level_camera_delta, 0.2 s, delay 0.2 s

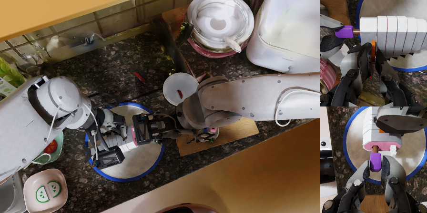R -38 678 148, -69 71 -16, -23 0 97, 19. L -109 673 159, 45 89 -5, -87 43 -22, 5. Camera 812, 0 94 33, 100 0 0

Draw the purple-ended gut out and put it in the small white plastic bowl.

R549476513500500500481 L500498500500500500495
